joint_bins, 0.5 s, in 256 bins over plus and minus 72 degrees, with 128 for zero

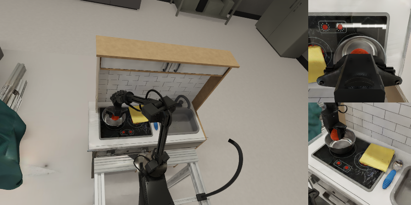R joints 26 16 25 3 49 -156, 273 136 84, -1 1 -100, 0 100 1, 39. Camera -203 248 854, 55 -33 -77, -19 -94 27

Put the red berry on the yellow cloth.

104 128 127 128 128 113 0
